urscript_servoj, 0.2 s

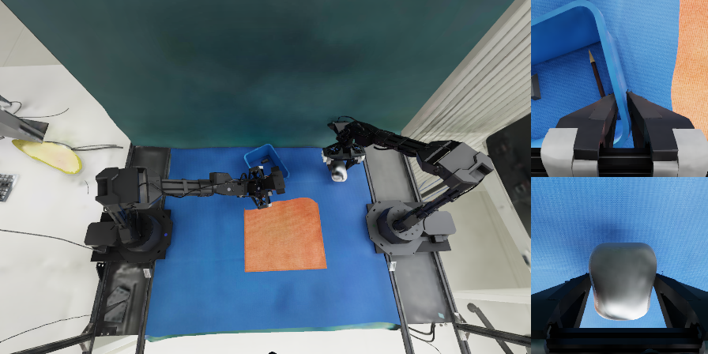R joints -56 5 29 7 65 28, 236 -282 67, -19 0 -98, 1 -100 0, 59. L joints 13 19 17 26 26 -15, 159 -8 62, 32 -46 -83, -95 -20 -26, 6. Camera -176 3 944, 40 0 -92, -3 -100 -2
servoj([-0.9820, 0.0882, 0.5147, 0.1203, 1.1309, 0.4816]) # right
rq_move(37) # right
servoj([0.2285, 0.3232, 0.2991, 0.4606, 0.4462, -0.2616]) # left
rq_move(233) # left

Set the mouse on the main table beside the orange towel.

servoj([-0.9864, 0.1722, 0.5443, 0.1303, 1.0401, 0.4680]) # right
rq_move(192) # right
rq_move(255) # left
